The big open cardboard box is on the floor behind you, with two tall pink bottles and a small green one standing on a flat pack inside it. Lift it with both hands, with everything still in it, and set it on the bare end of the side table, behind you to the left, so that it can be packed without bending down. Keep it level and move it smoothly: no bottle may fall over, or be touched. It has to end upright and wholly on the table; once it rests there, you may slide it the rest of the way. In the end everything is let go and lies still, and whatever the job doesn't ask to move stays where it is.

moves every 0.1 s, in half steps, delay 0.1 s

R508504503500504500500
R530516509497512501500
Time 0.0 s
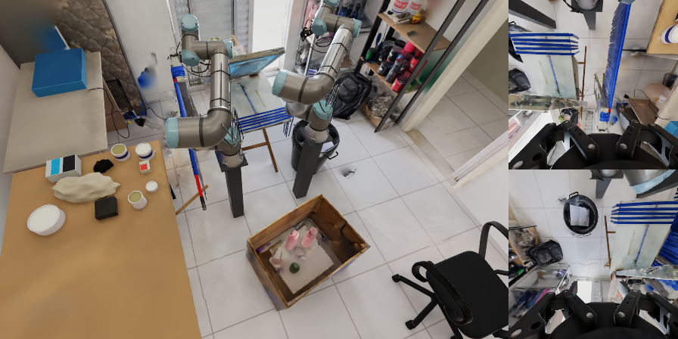C556 R577710622485588545406501467087 L418710565486588545406503465088

R567534519493528500500
R612560528488546499500
R662584533483566500500
R708608528478584500500
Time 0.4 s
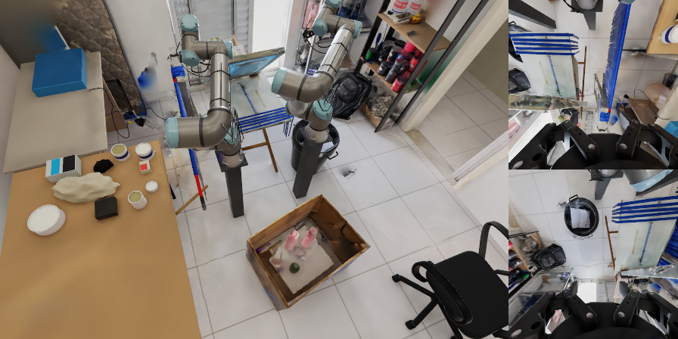C556 R586715625491589544402500479087 L418710565486588545406503465088

R750630513477602499500
R704606503481584499500
R725620482481596499500
R747634453479608498500
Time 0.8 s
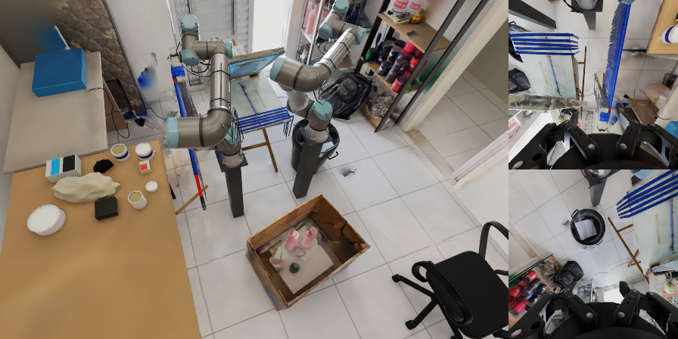C556 R613728627506593536401500517087 L418710565486588545406503465088

R700610455484588499500
R726626424482604498500
R739640387482618495500
R691614400486596495500
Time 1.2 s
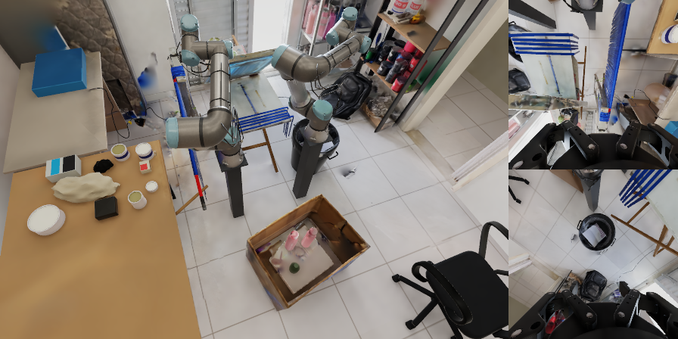C556 R640743620520595524417503555087 L418710565486588545406503465088

R706628362484612492500
R648594390487582494500
R660610350487598491500
R664622309485614487500
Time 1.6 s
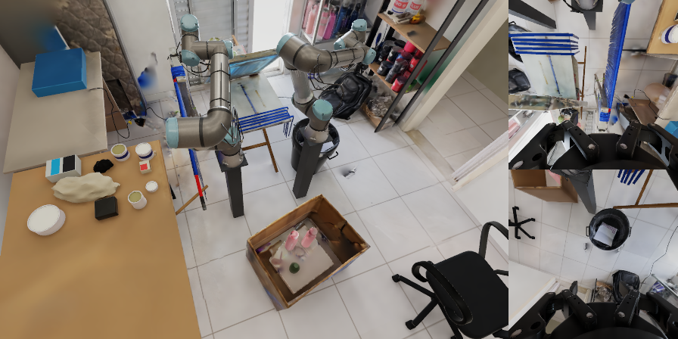C556 R663757606529595507447510584087 L418710565486588545406503465088

R629600339488594489500
R627610303486608485500
R612612276485616483500
R582590316487592487500
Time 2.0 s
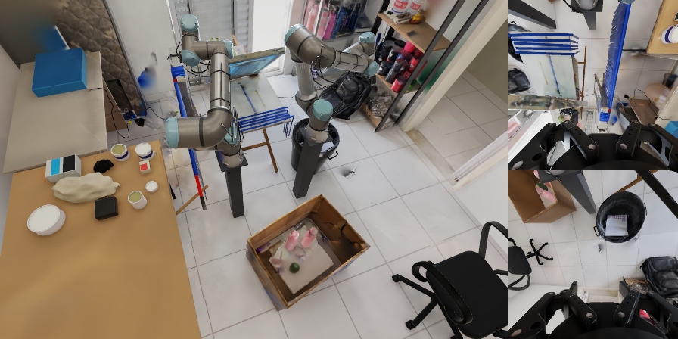C556 R680770584533594488488517598087 L418710565486588545406503465088

R569592293485600483500
R549590282484602482500
R532588268481608478500
R512584266480608476500
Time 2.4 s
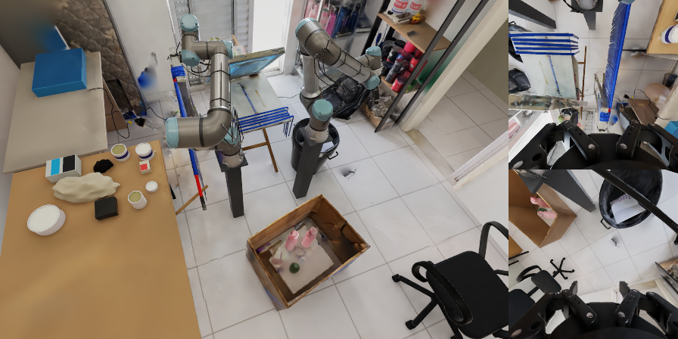C556 R689782559531590468531522592087 L418710565486588545406503465088

R495572281480600476500
R481560311480586479500
R477546346485570483500
R478532390489550488500
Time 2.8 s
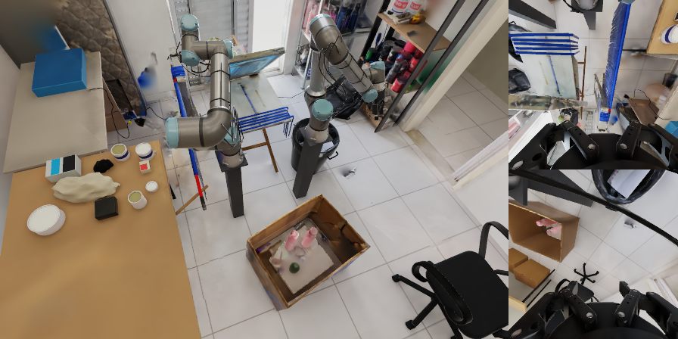C556 R688790533522584450567524570087 L418710565486588545406503465088

R482520430493532493500
R488512460496518495500
R493506478497510498500
R497504491
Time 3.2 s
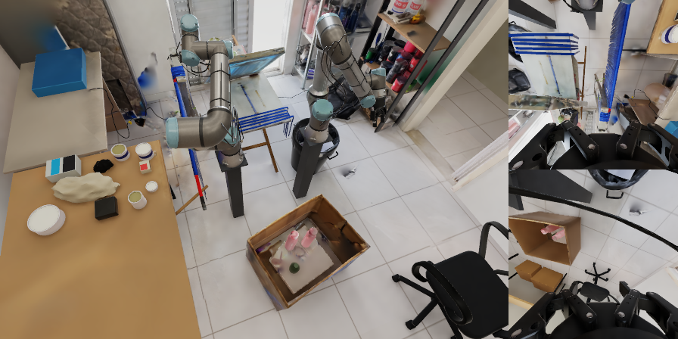C556 R686792525518582445576524560087 L418710565486588545406503465088

R499502494
hold
hold
hold
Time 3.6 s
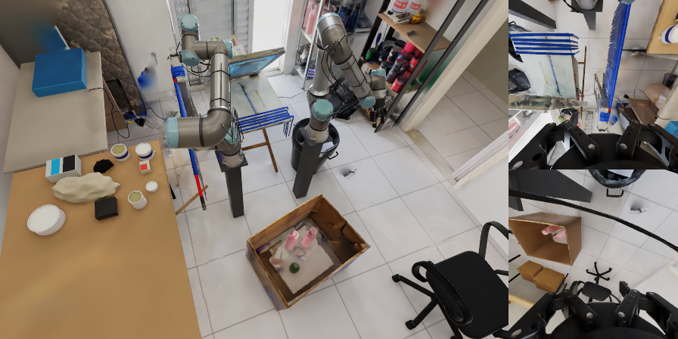C556 R686792525518581444577524559087 L418710565486588545406503465088

hold
L495502497500498500500
L476504486500488500500
L448510469498476499500
L415516447498458499500
L383524420497440498500
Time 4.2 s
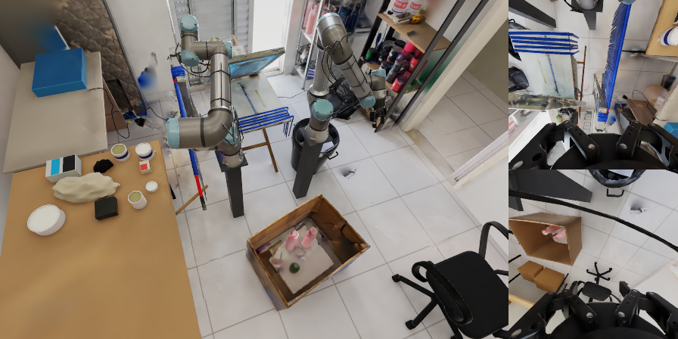C556 R686793525517581444577524559087 L414711563483588544409503459088

L352532390497424498500
L331538353497408498500
L319542318497394498500
L359534348497414498500
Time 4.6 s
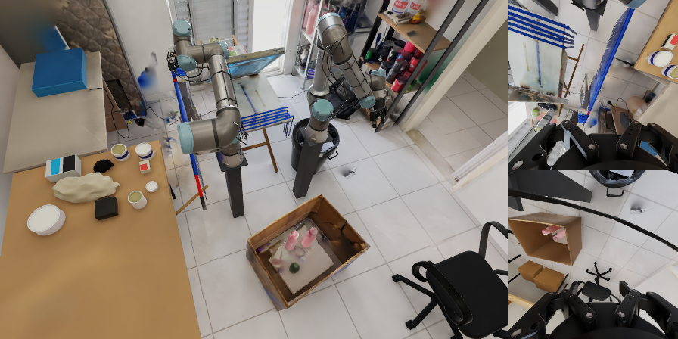C556 R686793525517581444577524559087 L396714549471589535427503432088

L360536318497404498500
L367540286498396499500
L398532324498416499500
L401536283498402499500
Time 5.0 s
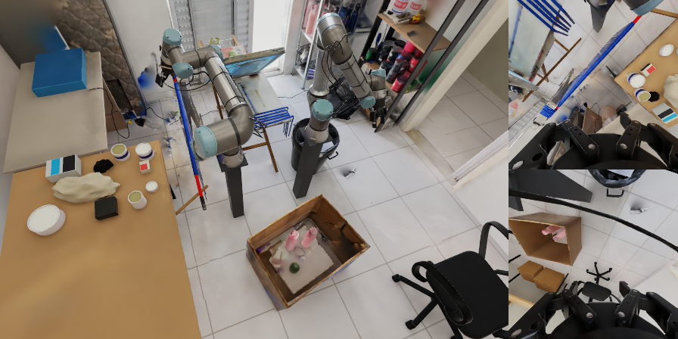C556 R686792525517581445577524559087 L378718527460589520460503409088

L413540247499390502500
L436532289499410502500
L449536252499396502500
L472538225499388502500
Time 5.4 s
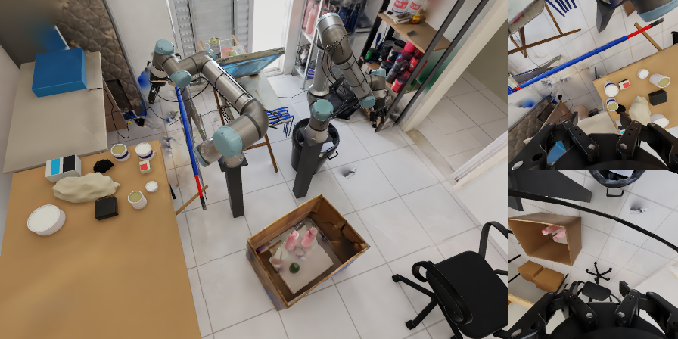C556 R686792525518581445577524559087 L368723500455589503499502400088

L486530275499410502500
L508532247498398503500
L536534231497390505500
L537528283498412503500
